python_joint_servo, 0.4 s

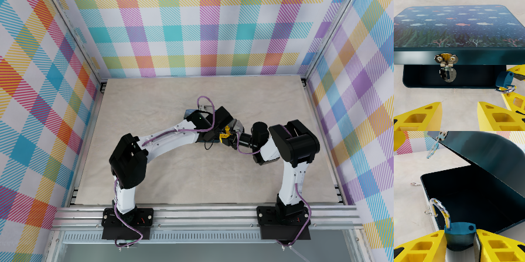R joints 17 115 30 68 -46 -12, 347 -84 79, 44 87 -20, 89 -45 0, 24. L joints -53 110 92 -50 -28 -46, 322 -10 153, 57 0 -82, -3 -100 -3, 31. Camera -165 9 966, 51 2 -86, -1 -100 -3
right.servo_j([0.294, 2.005, 0.524, 1.190, -0.803, -0.210])
right.gripper.move(0.024)
left.servo_j([-0.931, 1.923, 1.600, -0.867, -0.485, -0.809])
left.gripper.move(0.031)

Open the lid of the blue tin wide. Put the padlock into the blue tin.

right.servo_j([0.297, 2.033, 0.523, 1.213, -0.795, -0.209])
right.gripper.move(0.008)
left.servo_j([-0.851, 1.954, 1.517, -0.693, -0.439, -0.705])
left.gripper.move(0.032)
